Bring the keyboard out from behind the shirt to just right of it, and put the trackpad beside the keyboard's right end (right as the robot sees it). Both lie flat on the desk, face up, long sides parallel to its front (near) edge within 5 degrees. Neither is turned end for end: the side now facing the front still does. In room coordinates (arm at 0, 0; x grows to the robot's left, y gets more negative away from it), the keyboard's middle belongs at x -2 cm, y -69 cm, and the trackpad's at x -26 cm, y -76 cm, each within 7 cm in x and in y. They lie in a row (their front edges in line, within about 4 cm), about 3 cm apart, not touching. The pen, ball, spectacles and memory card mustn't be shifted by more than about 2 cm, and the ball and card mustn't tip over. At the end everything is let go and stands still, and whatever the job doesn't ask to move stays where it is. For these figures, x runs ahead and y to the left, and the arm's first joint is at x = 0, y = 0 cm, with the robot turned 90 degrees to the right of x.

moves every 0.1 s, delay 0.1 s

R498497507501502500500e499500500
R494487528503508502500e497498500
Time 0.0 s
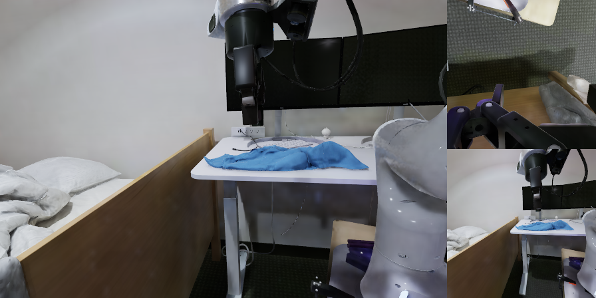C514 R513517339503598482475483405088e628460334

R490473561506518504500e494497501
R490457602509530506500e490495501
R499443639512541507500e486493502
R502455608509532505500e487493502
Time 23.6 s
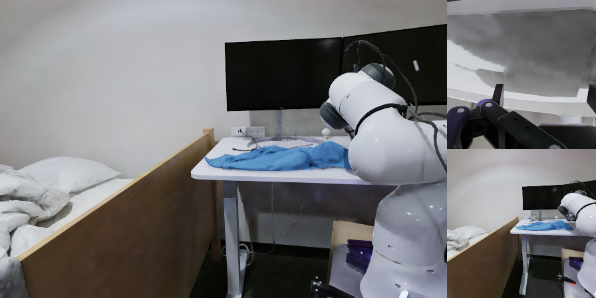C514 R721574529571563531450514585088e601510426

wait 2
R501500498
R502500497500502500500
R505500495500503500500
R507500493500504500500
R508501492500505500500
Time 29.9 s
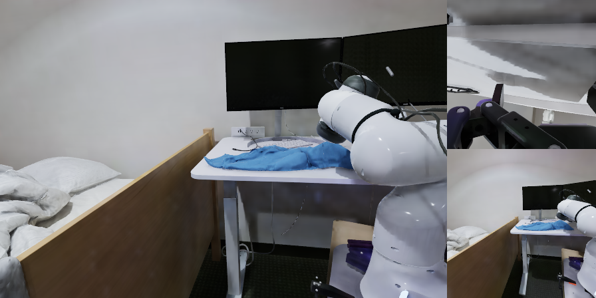C514 R730574513582558502487515598088e597519428

R496498489501503501500
R497498487501504501500
R499498484500505501500
R500498482500506501500
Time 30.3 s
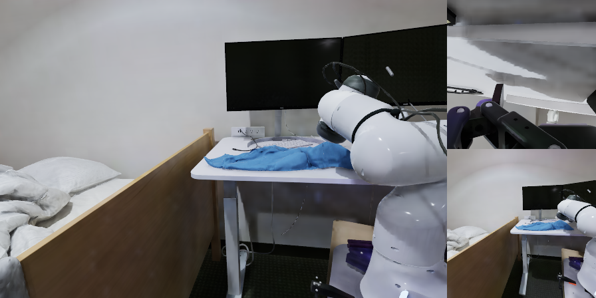C514 R731574512582557501489515598088e597519428

R501499481500506501500
R501499481500506500500
R502499481500507500500
R502499481500507500500
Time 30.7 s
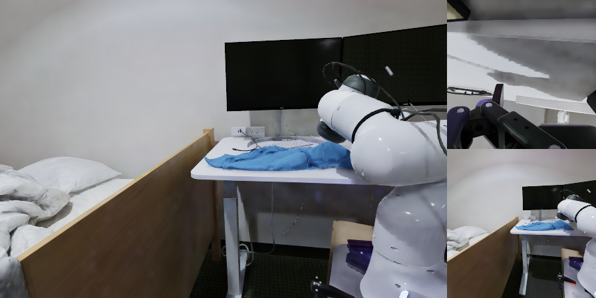C514 R732574508582558497494514599088e597519428

R502499482500506500500
R502500482499506500500
R502500481499506500500
R502500481499506500500
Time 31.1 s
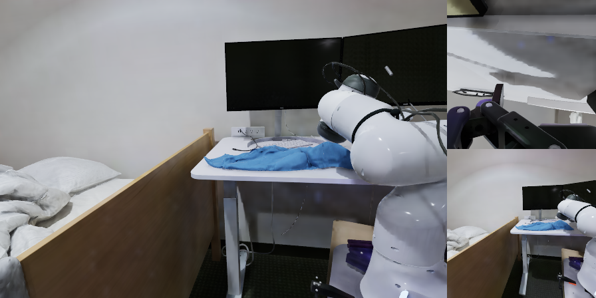C514 R734574504581558492499514599088e597519428

R502500481500506499500
R502500483500506499500
R501500483499506499500
R500500485499505500500
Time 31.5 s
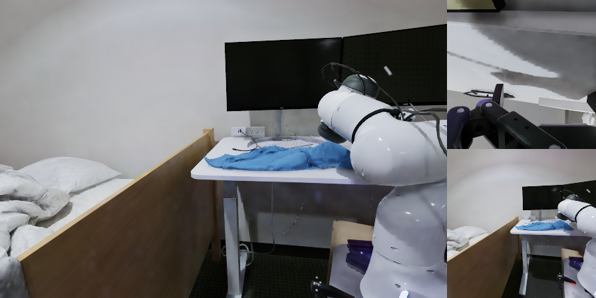C514 R735574500581557488505514599088e597519428

R500500487499504500500
R499500490500503500500
R498500492
R498500493
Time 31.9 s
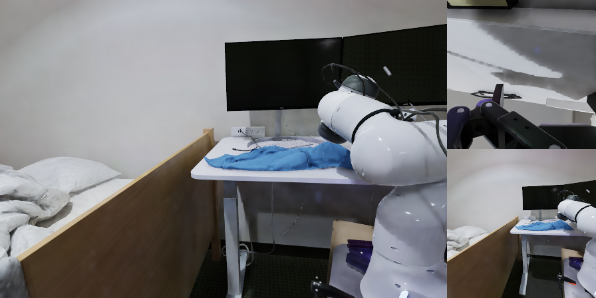C514 R736574498581557486508514599088e597519428

R497500493
R497500494
R497500494
R497500494
R497500494
R497500494
R497500494
R497500494
R497500495
R496500497
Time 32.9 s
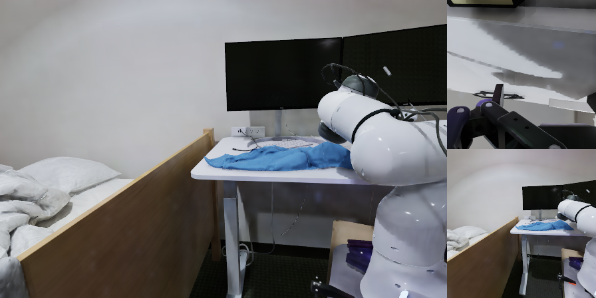C514 R736574497581557485508514599088e597519428

R496500498
R496500499
R496500500
R496500500
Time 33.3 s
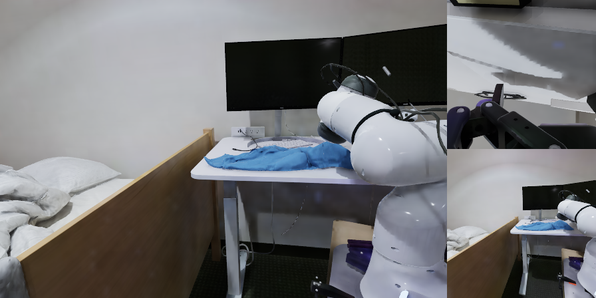C514 R736574497581557484509514599088e596519428

R496500500
R496500500
R496500500
R496500500
R497500500
R497499501
R499499501
hold
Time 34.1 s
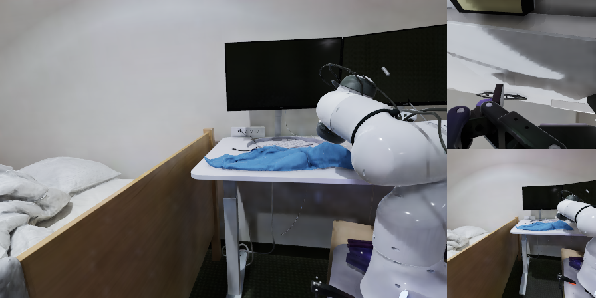C514 R735574496581557484509515598088e596519428

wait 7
R498498505500500502500
R496497509501501504500
R496497512501501504500
R497497515501500504500
R497498514501500503500
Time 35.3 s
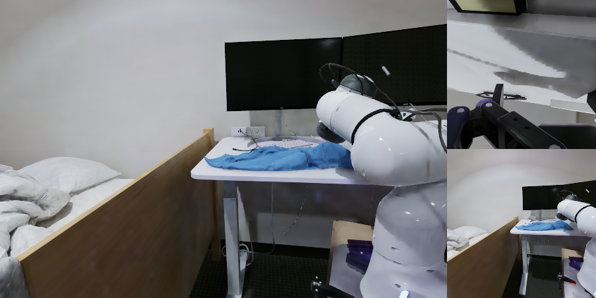C514 R734573497580558483510515598088e596519428

R496500511501500503500
R491502508
R486503506
R481504504
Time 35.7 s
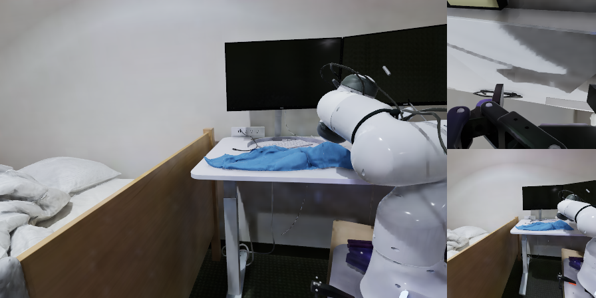C514 R733572500580558484509515598088e595518428

R476505502
R474504498
R475503495
R478502494
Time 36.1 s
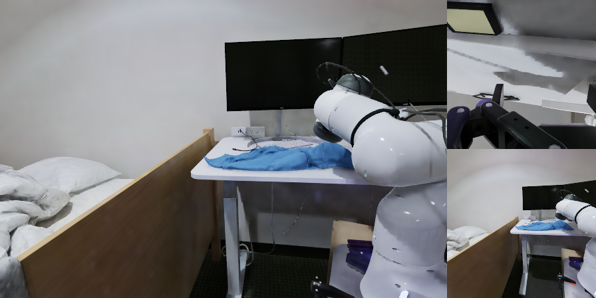C514 R727574501579559484509515599088e592518428

R482501493
R488500493
R493499494
R497498496
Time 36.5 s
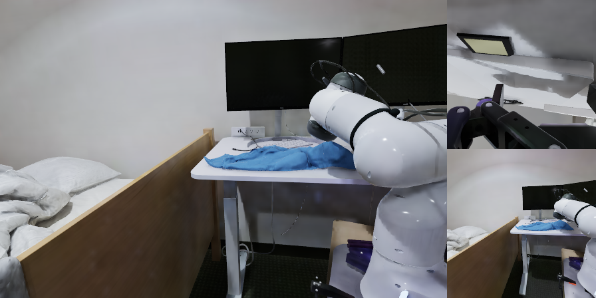C514 R723574499579559483510515598088e588516428

R498498499
R499498501
R498498502
R498498502
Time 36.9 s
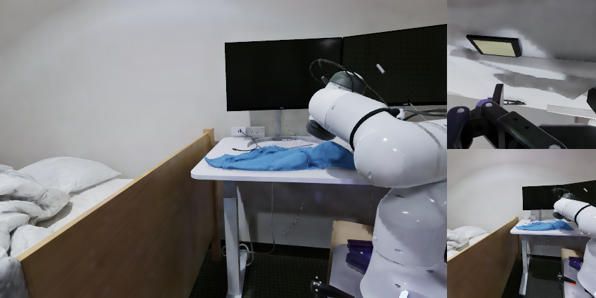C514 R723574498579559483510515598088e587516428

R498498502
R498498502
R498498502
R498498503
R498499502
R498500502
R498501501
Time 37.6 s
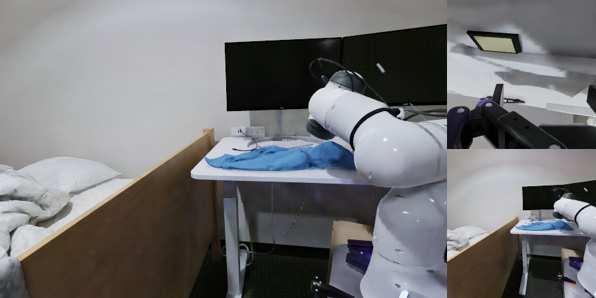C514 R723573498579559483510515598088e587515428

R499502501
R499502501
R499503500
R499503498
R499503494
R500503491
R500503489
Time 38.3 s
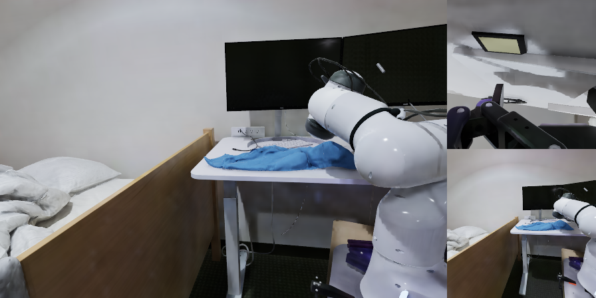C514 R723574497579559483510515598088e586515428

R500502489
R500501489
R501502487499501502500
R502502486
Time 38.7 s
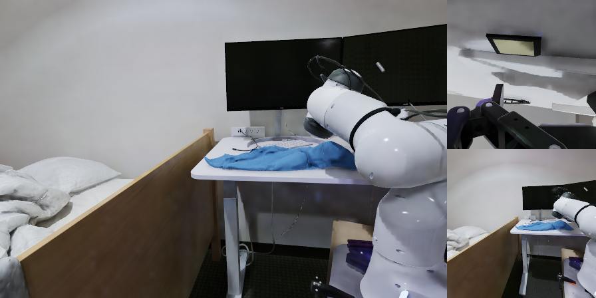C514 R724574494579559484510514599088e585514427

R503502485
R503502485
R503502485
R503501487
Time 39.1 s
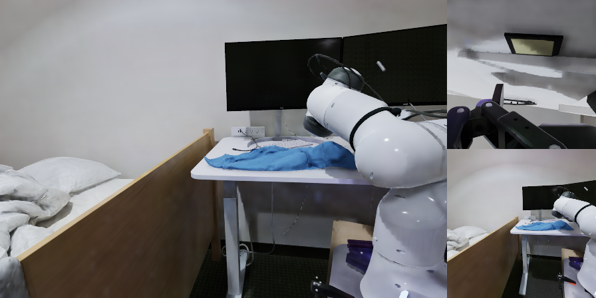C514 R724574491579559483511513598088e584513427

R502501487
R501501491
R501501493
R500501495
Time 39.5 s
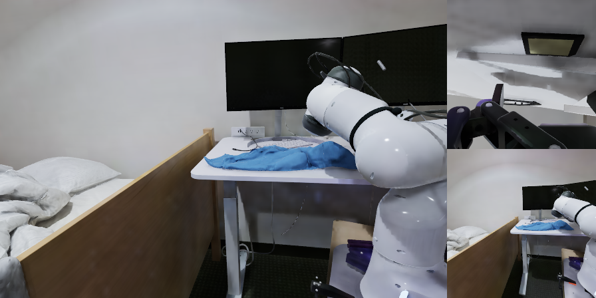C514 R725574489579559483512513598088e584512427

R500501496
R500501496
R501501497
R501501497
R501501497
R501501497
R501501497
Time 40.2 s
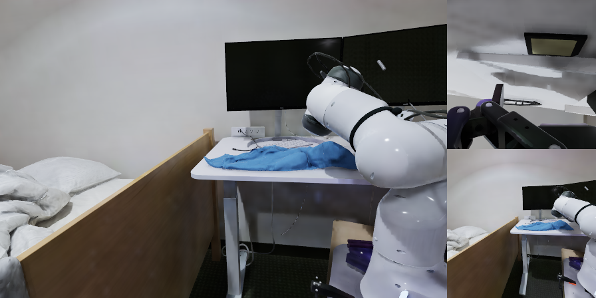C514 R725574489579559483511513598088e584512427

R500501497
R500501497
R500502498
R500502499
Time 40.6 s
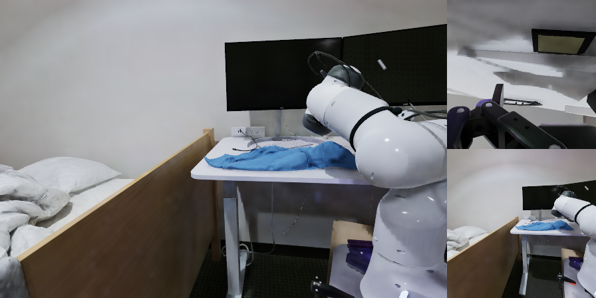C514 R725573488579559483511515598088e584511427

R499502500
R499502500
R499502500
R499502500
R499502500
R499502501
R499500504
R499498507
R498496510
R498495514
R503494515501500500500
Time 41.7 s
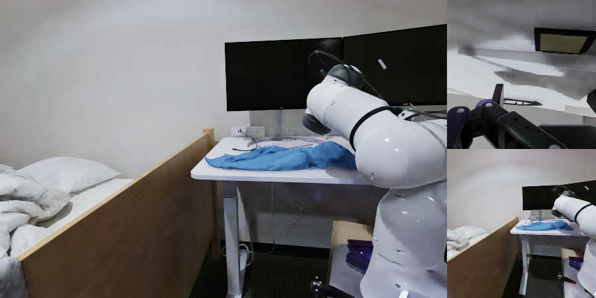C514 R725573488578560483510515598088e584511427

R508494515
R516495513
R522496512500500499500
R524498511
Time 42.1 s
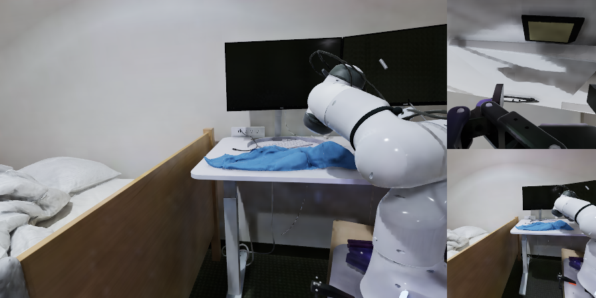C514 R727571490579559483510514598088e586511427

R525500511500500498500
R524502511
R523503512499499498500
R522505511499498497500
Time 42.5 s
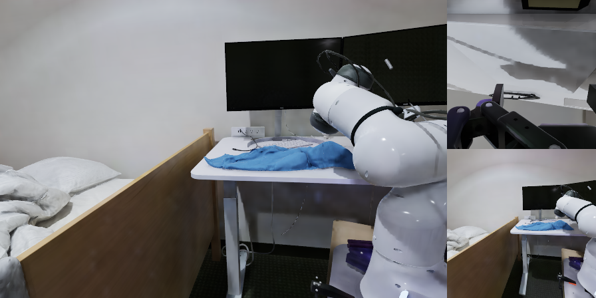C514 R733571490579559484510514599088e591511427

R521506510499498497500
R518508509499498497500
R515508508499498497500
R512508508499498497500
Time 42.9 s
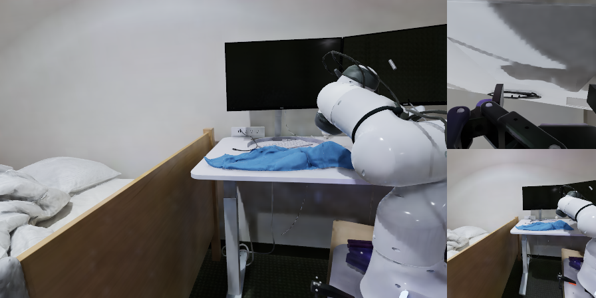C514 R737571489579559483510514598088e595512427

R509508507499498497500
R508508507499498497500
R507508506499498497500
R508507501500500497500
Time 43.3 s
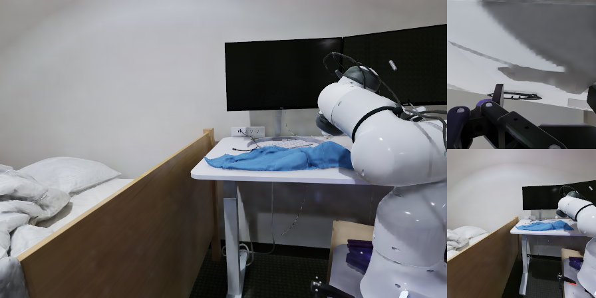C514 R738572489579559483510514598088e595513427

R508507497500501497500
R508507494500503498500
R509507491500505498500
R509506489500507498500
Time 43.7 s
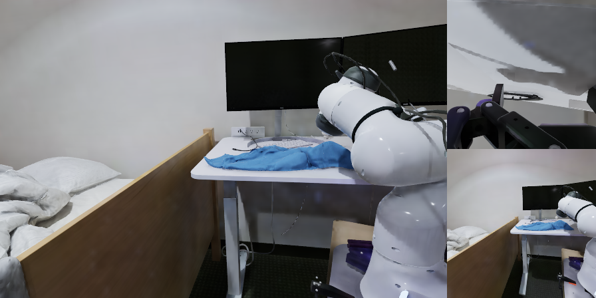C514 R738572488579559483510515598088e596513427

R508506487500509497500
R507505487500510497500
R507504487500510497500
R507503487499510497500
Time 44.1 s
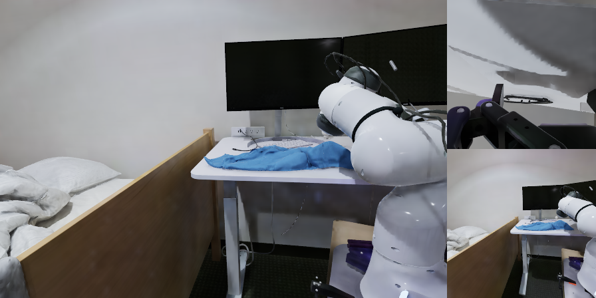C514 R739573484578560479515514598088e596513427

R507502487499510496500
R507502489499509496500
R507501490499509495500
R507501494499507495500
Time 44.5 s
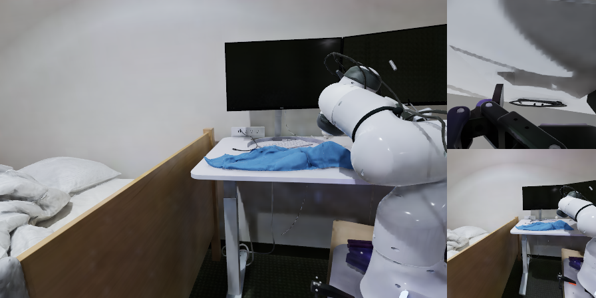C514 R739573480575560474522515596088e596513427

R507501497499505495500
R507502500499504495500
R507502500499504495500
R507502501499504495500
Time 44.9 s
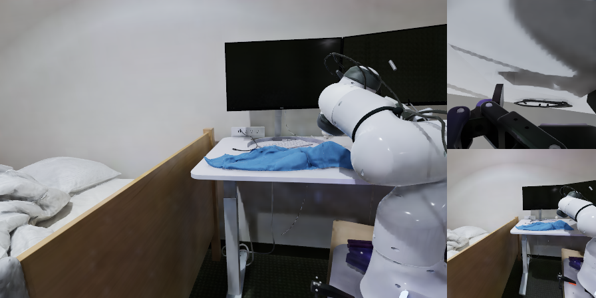C514 R739573479575560472524514596088e596513427

R507501501498503495500
R507501501498503495500
R507501501499503495500
R507501501499503496500
R507501501499503496500
R507501501499503496500
R507501501499503496500
R507501501499503496500
R507501502499503496500
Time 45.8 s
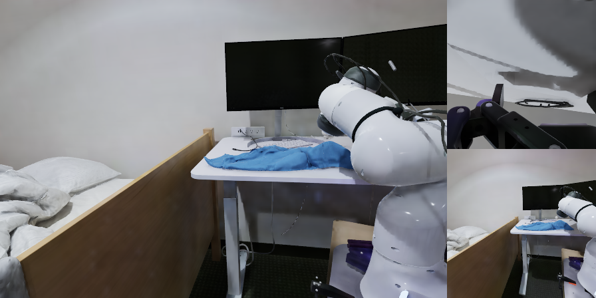C514 R739573479575560471526515596088e597514427

R505502502499502496500
R503501503
R501500504
R500499504
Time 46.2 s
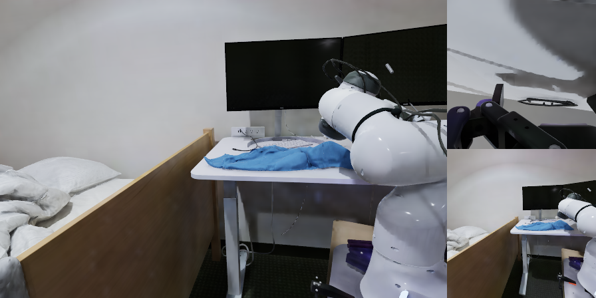C514 R741574478576557468528515595088e597516428

R499499504
R499499504
R499499504
R499499503
R500499502
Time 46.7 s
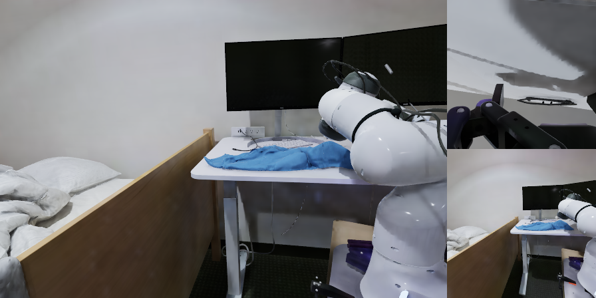C514 R741574479576557469528515595088e597517428

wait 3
R496496504
R492493508
R483485511
R474479512
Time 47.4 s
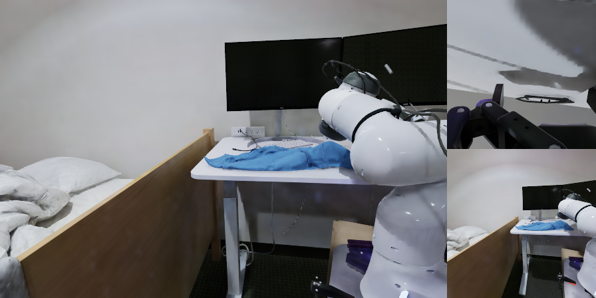C514 R740572481576556469528515595088e596516428

R465474512
R458473511
R444474518501496503500
R432476523501492504500
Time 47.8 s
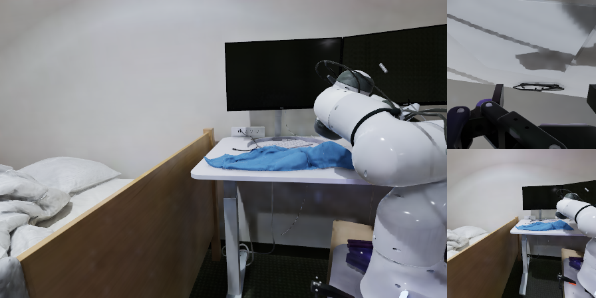C514 R732565486578555469527515595088e591515428

R422480526500489505500
R417484528500488506500
R416487528499487507500
R418488527499487507500
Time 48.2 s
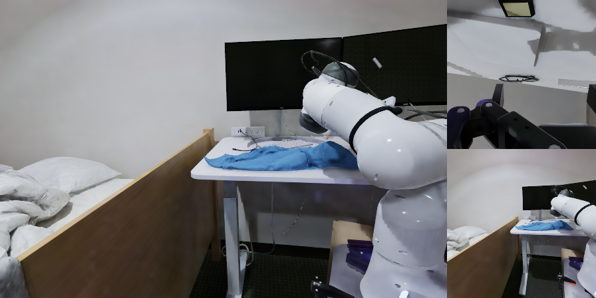C514 R712558498581555478517514597088e579509425

R421488527499487507500
R422487526498487507500
R423487527498487507500
R423488528498486507500
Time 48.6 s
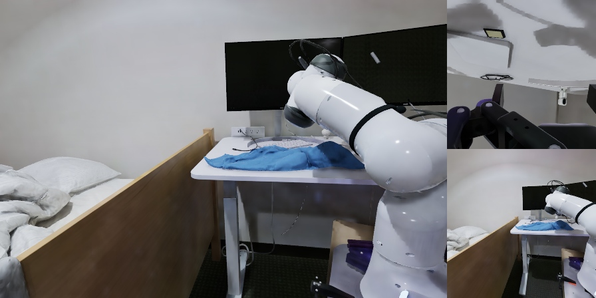C514 R688553511582557488504514599088e567503421

R423491530498486507500
R423495532497485507500
R424500535496484508500
R426503537496483508500
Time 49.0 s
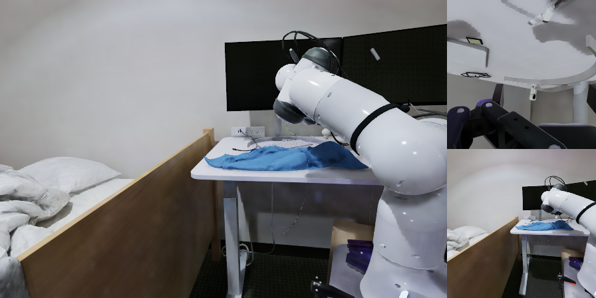C514 R666549522582558499491514599088e559500416

R429506538496481508500
R430507539496480508500
R431510540496479508500
R431512543497477507500
